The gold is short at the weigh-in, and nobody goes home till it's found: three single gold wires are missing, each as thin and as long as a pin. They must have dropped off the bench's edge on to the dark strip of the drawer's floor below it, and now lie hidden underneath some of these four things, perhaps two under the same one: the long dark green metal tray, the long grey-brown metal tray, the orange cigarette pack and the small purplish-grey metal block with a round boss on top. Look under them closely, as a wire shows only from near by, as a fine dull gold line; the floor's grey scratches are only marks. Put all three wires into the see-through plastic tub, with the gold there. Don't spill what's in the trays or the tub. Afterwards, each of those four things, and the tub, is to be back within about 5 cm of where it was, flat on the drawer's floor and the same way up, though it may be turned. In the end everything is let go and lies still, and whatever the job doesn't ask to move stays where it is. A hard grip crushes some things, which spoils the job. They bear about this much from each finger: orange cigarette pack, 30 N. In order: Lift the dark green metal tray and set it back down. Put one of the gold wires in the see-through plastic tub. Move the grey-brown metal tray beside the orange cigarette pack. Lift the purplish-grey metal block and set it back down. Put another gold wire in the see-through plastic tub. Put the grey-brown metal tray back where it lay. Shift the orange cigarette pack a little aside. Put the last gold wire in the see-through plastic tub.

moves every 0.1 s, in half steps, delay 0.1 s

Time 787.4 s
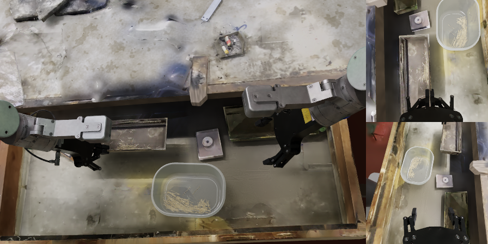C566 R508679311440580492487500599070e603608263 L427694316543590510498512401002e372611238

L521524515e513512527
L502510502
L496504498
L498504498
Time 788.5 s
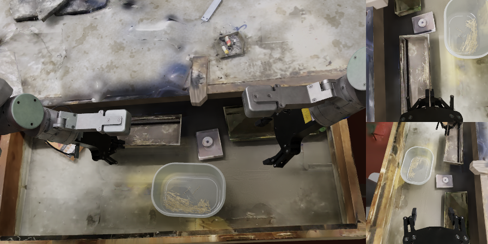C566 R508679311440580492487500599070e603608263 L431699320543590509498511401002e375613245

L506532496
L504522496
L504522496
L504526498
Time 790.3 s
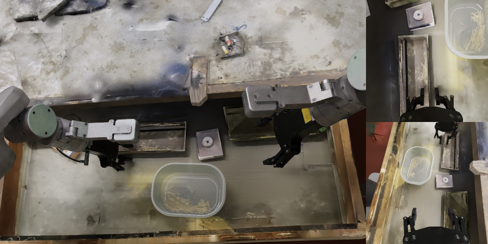C566 R508679311440580492487500599070e603608263 L433707318542590508498509400024e376616246

L452436492502500500540
L436434491502500500535
L438434491502500500516
L462458496502498500506
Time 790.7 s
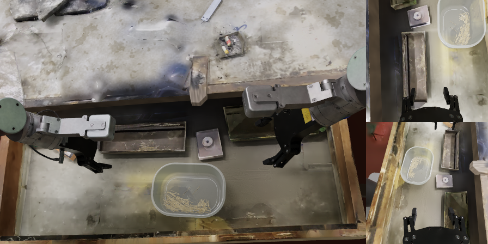C566 R508679311440580492487500599070e603608263 L423695316542590507497509400067e372611240

L488484503
hold
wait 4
L498502502502502502500e500500502
L490512500502510510500e502500506
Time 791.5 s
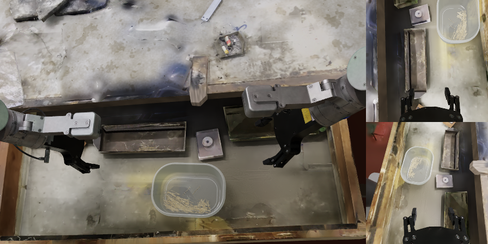C566 R508679311440580492487500599070e603608263 L420692316542590508498510401070e371610237

L478524499503518522500e505502514
L468532499503524530500e507502520
L458534504506530536500e509500526
L450532510506534540500e511500528
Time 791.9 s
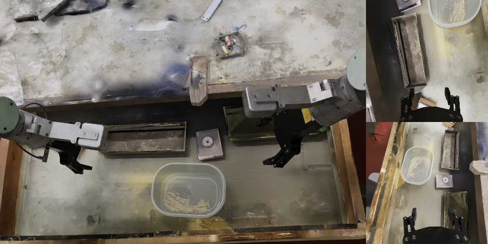C566 R508679311440580492487500599070e603608263 L414697316527596507482512402070e372610240

L447526516504534542500e511500530
L445518521504532542500e513500529
L447510524506530540500e511498526
L453502526506526536500e511496522
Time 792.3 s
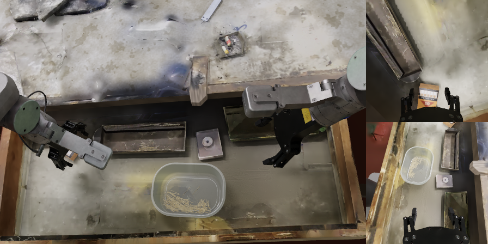C566 R508679311440580492487500599070e603608263 L402701320498600508457506410070e375610246

L465498522503520528500e509496518
L479498513501512516500e507498512
L490500504500506506500e502500504
L494500500
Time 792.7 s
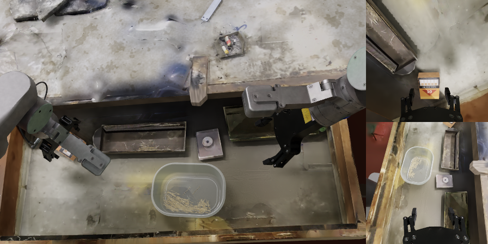C566 R508679311440580492487500599070e603608263 L396701324483598511445501416070e376610249

hold
hold
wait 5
L494510504
L486518509
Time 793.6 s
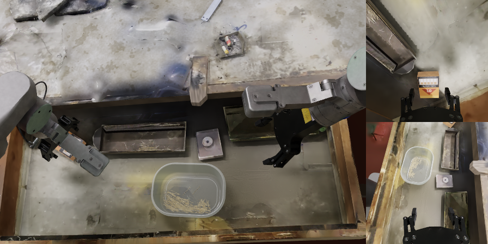C566 R508679311440580492487500599070e603608263 L396701324483598512445501417070e376610249

L484522507
L490526502
L496530500
L498532500
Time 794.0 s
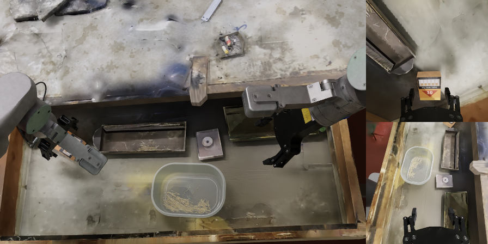C566 R508679311440580492487500599070e603608263 L393705326483598512444501417070e377611250

L496532500e509496516
L498520498498498502494e507494512
L496504500500498502494
L500498502500500500488
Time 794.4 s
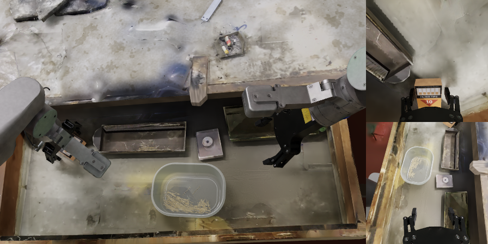C566 R508679311440580492487500599070e603608263 L393710325483598511445500417067e378611252

L500498502500500500488
L500498502500500500488
L498498502500500500488
L500498502500500500489
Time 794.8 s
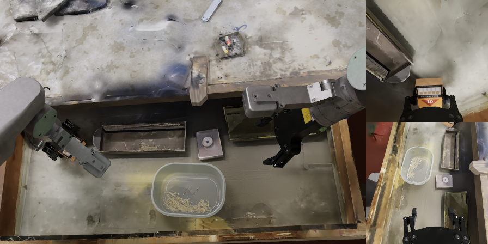C566 R508679311440580492487500599070e603608263 L393710326483598511445500417052e378611252

L500500502500500500491
L500500502500500500494
L500500500500500500494
L500476492500500500504
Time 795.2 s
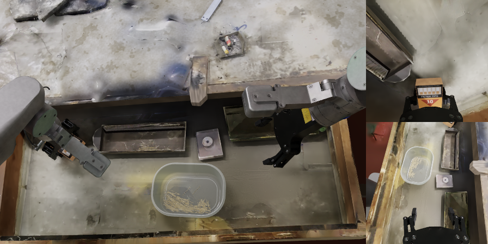C566 R508679311440580492487500599070e603608263 L393710326483598511445500417051e378610252

L497452486
L488438462
L483438437
L478440423
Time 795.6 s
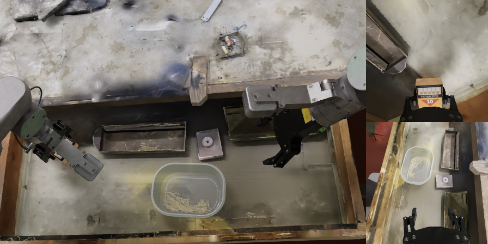C566 R508679311440580492487500599070e603608263 L392701320482598511445499417051e375608245

L483440425
L490462456
L497486488
hold
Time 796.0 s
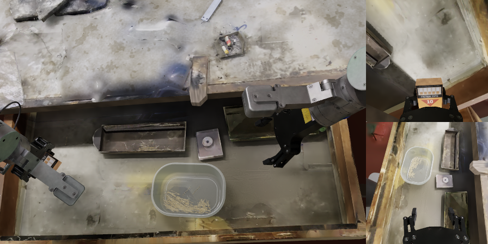C566 R508679311440580492487500599070e603608263 L389692309483598511445500417051e370606232

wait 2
L500504502500496500500e500500504
L505516512500484498500e505502520
L509530522500470496500e510506540
L513544525500460496500e516510553
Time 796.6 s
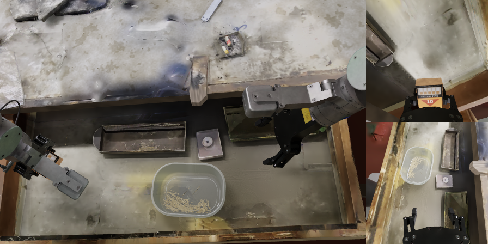C566 R508679311440580492487500599070e603608263 L389693310483598510452501412051e371606235

L513552527498454498500e523514561
L513556523496454502500e527516565
L511552518498458504500e527518559
L508544510498466504500e524516545
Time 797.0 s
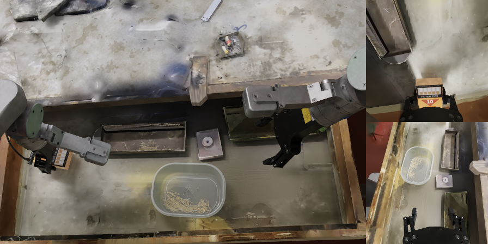C566 R508679311440580492487500599070e603608263 L392702316481598505483501401051e374608246

L504530504496478502500e515512529
L502516500498492502500e509508514
L500506498
hold
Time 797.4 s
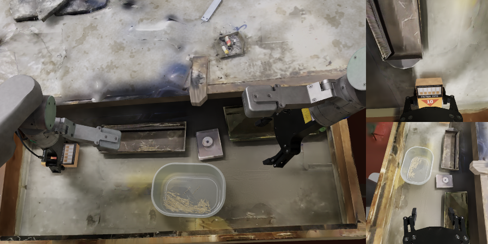C566 R508679311440580492487500599070e603608263 L393707317479598501496500400051e377610251

hold
hold
L500508498
L500514500
L500516500
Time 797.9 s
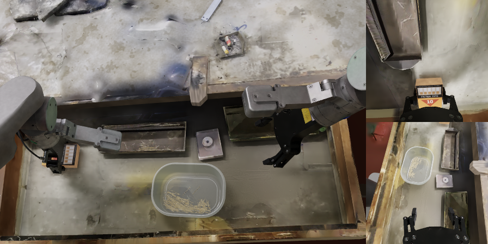C566 R508679311440580492487500599070e603608263 L393707317479598501496501400051e377610251

L500516498
L500510498498500500514
L500504498498500500512e502492506
L500502498498500500509e502490504
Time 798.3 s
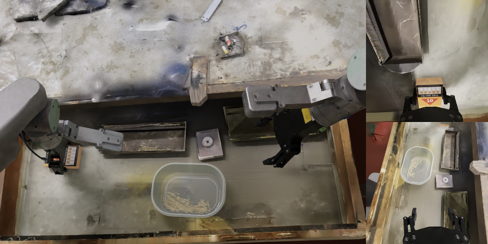C566 R508679311440580492487500599070e603608263 L393710317479598501496500400058e378611252

hold
hold
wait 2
L500472500
L500444500
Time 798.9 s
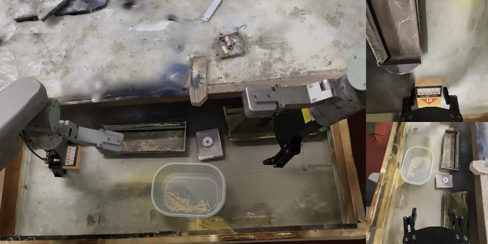C566 R508679311440580492487500599070e603608263 L393709317479598500496499400063e378610252

L500450506506488496500
L500468508510476492500
L498484506512468489494e491484486
L498488508512464489494e493486486
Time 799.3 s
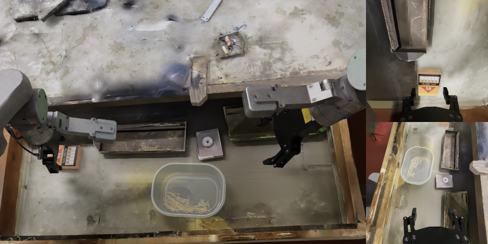C566 R508679311440580492487500599070e603608263 L393702317483599502507503400062e376608249

L492490506510464492488
L494492506512464489488
L494494504512464489488
L496496502510464490488
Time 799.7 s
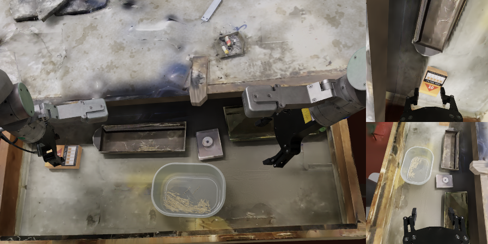C566 R508679311440580492487500599070e603608263 L393699319489599506534510406048e375607246

L498496502510464490488
L498496502510464490488
L498496502509466488488
L498496502509466488489
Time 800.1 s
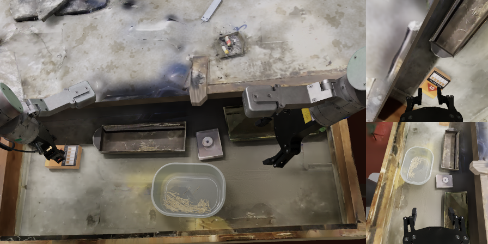C566 R508679311440580492487500599070e603608263 L393698320495599512558512419032e373608242

L494496502510464490493
L496496500510464490500
L496496500510464490500
L496496500510464490500
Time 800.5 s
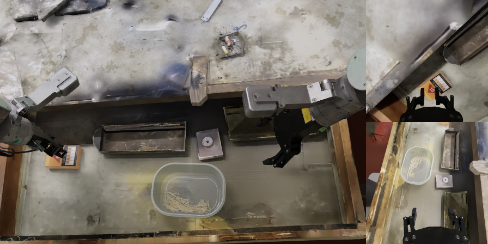C566 R508679311440580492487500599070e603608263 L392697322500598519578512438023e372609238

L496496500510466490500
L496496500510466492500
L496496500510464492500
L496496500510464490500
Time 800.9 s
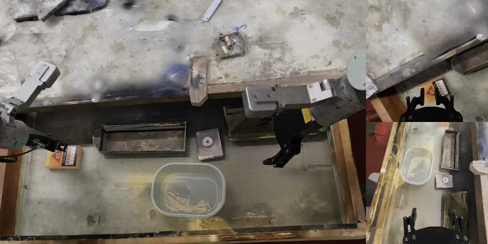C566 R508679311440580492487500599070e603608263 L392696323501596527592509462023e370609234

L496496502510466490500
L496496502510466490500
L496496502510466490500
L494496500510466490500
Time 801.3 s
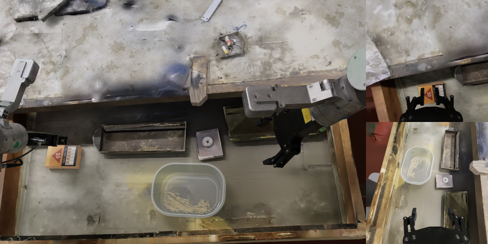C566 R508679311440580492487500599070e603608263 L391694324501594535599503487023e369609230

L498498498504480494500
L500500496
hold
hold
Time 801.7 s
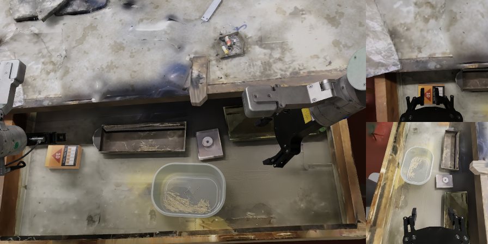C566 R508679311440580492487500599070e603608263 L391694324500593537600500499023e369608229

hold
L502504500500500500491
L500506502500500500491
L500508502500500500494
L500510502
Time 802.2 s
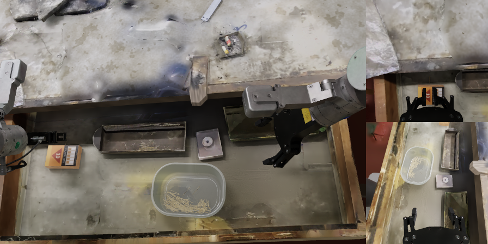C566 R508679311440580492487500599070e603608263 L391694325500593538600500499015e369608229

L500510500
L500510500
L500510500
L500512500
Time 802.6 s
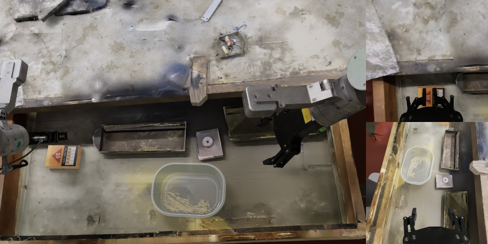C566 R508679311440580492487500599070e603608263 L391695326500593538600500499015e369609230

L500512500
L500510500
L500508500
L500510502
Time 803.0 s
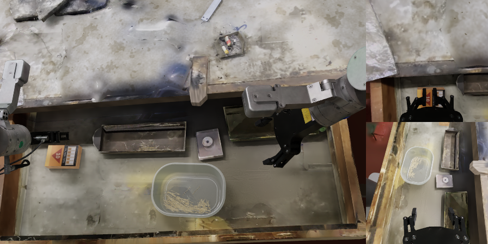C566 R508679311440580492487500599070e603608263 L391697326500593538600500499015e370609231

L500510502
L500512500
L500510500
L500510500
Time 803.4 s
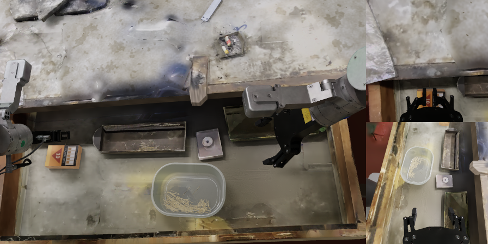C566 R508679311440580492487500599070e603608263 L391698327500593538600500499015e370610231

L500510500
L500512500
L500512500
L500510500
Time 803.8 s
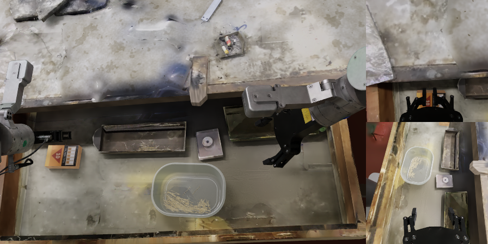C566 R508679311440580492487500599070e603608263 L391699327500593538600500499015e370610232

L498510500
L500510500
L500510500
L500510502
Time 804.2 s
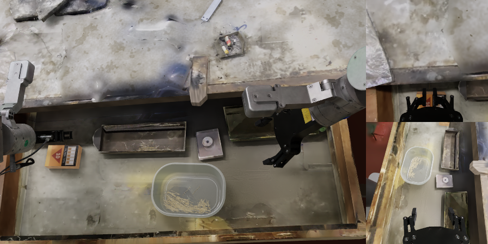C566 R508679311440580492487500599070e603608263 L391700328500593538600500499015e370611233

L498510502
L500510500
L500512500
L500512500
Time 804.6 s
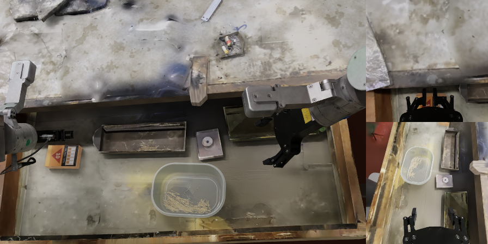C566 R508679311440580492487500599070e603608263 L391702329500593538600500499015e371611234

L500510500
L500510500
L500510500
L500512500
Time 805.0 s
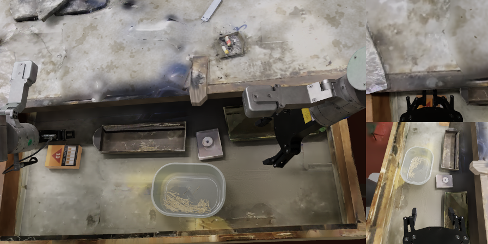C566 R508679311440580492487500599070e603608263 L392703329500593538600500499015e371612235

L500510500
L500510500
L500510500
L500510500
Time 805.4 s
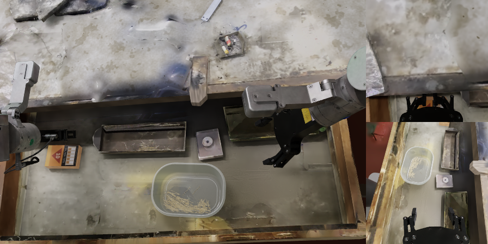C566 R508679311440580492487500599070e603608263 L392704330500593538600500499015e371612236

L500510500
L498510502
L500512500
L500512500
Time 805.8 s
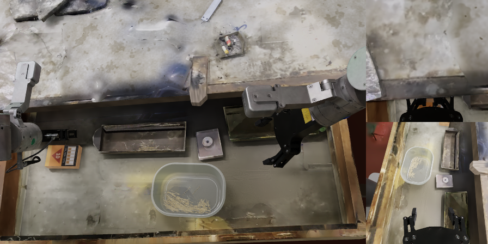C566 R508679311440580492487500599070e603608263 L392705331500593538600500499015e371613237

L500512500
L500510500
L500510500
L500508500
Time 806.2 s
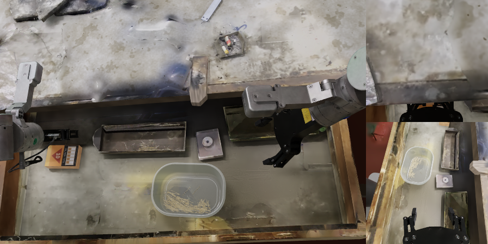C566 R508679311440580492487500599070e603608263 L392707331500593538600500499015e372614237

L498510500
L498510500
L500512498
L500512498
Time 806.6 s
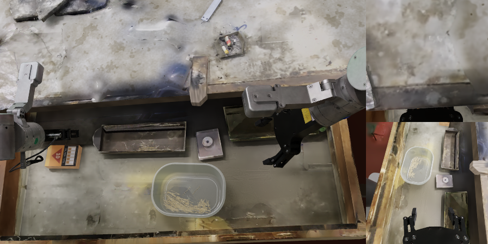C566 R508679311440580492487500599070e603608263 L392708332500593538600500500015e372614238

L500510498
L500510498
L500510498
L500512496
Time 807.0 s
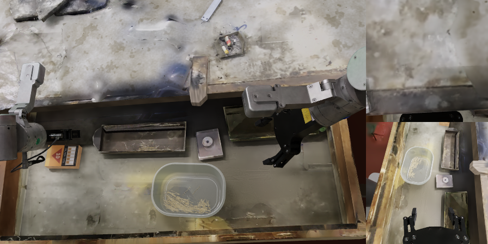C566 R508679311440580492487500599070e603608263 L392709332500593538600500500015e372615239

L498510496
L500510496
L500510498
L500512498
